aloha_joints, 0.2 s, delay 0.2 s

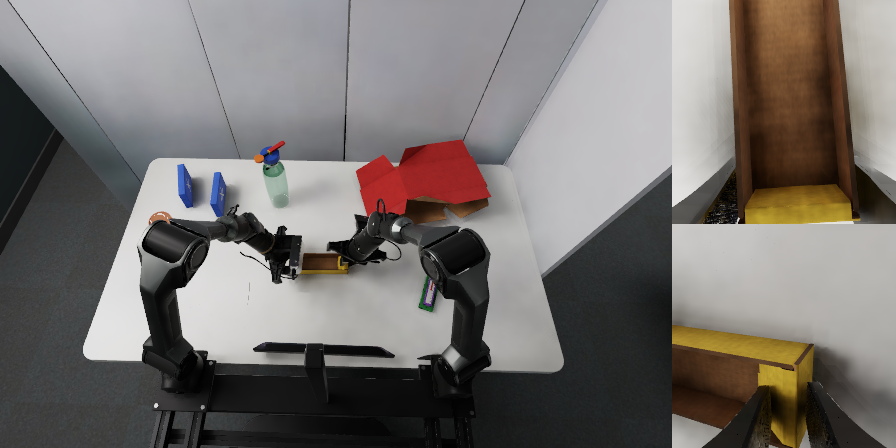R joints 30 112 -59 32 34 4, 291 -66 30, 3 35 -94, 0 -94 -35, 18. L joints -23 114 -54 -52 34 111, 289 83 14, 1 -44 -90, -100 -2 -1, 53. Camera -158 -40 978, 51 1 -86, 2 -100 0
[-0.396, 1.990, -0.945, -0.908, 0.598, 1.934, 0.56, 0.518, 1.962, -1.034, 0.563, 0.595, 0.070, 0.20]

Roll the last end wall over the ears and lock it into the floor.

[-0.397, 1.990, -0.945, -0.908, 0.597, 1.934, 0.49, 0.677, 2.053, -1.215, 0.083, 0.760, 0.615, 0.19]
